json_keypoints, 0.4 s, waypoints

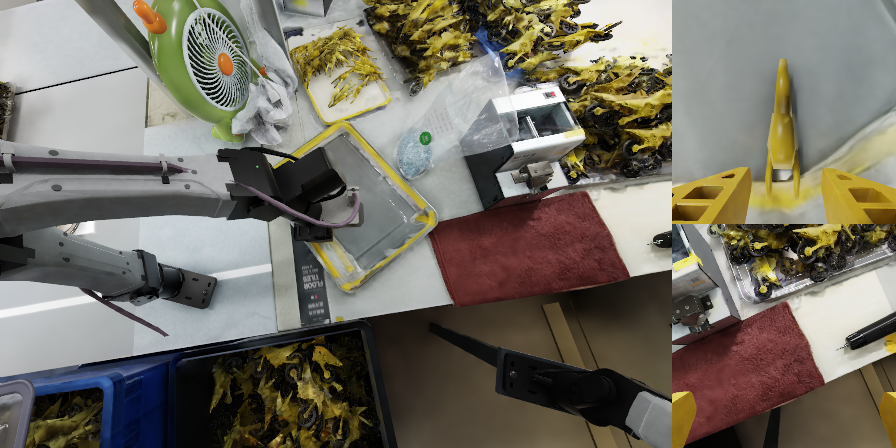R 280 -443 303, 47 -1 -88, 0 -100 1, 94. L 204 87 28, 9 -31 -95, -97 -25 -1, 35. Camera 78 2 540, 24 13 -96, 23 -97 -7
{"right": {"points": [223.9, -442.0, 409.0, 280.1, -386.2, 302.4, 280.0, -499.9, 303.5]}, "left": {"points": [193.6, 124.2, 141.1, 177.4, 79.8, 27.4, 230.7, 93.7, 27.7]}}

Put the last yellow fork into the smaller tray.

{"right": {"points": [223.9, -441.9, 409.2, 280.2, -385.9, 302.7, 280.2, -499.9, 303.7]}, "left": {"points": [202.4, 109.1, 129.6, 183.9, 67.0, 15.3, 237.9, 81.1, 15.0]}}
